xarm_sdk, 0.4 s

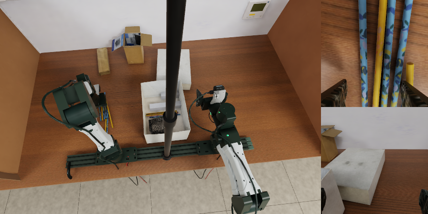R 240 -217 188, 99 12 -8, 12 -99 -5, 93. L 302 353 25, 21 4 -98, 15 -99 -1, 56. Camera -190 34 890, 46 -3 -89, -9 -100 -2
right.set_servo_cartesian([239.5, -217.5, 188.1, -146.2, -84.4, -27.1])
right.set_gripper_position(850)
left.set_servo_cartesian([301.8, 353.2, 25.0, -179.7, -12.1, 8.8])
left.set_gripper_position(508)

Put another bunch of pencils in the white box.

right.set_servo_cartesian([239.5, -217.5, 188.2, -146.0, -84.5, -27.3])
left.set_servo_cartesian([300.3, 349.7, 23.3, -179.9, -11.7, 8.3])
left.set_gripper_position(512)
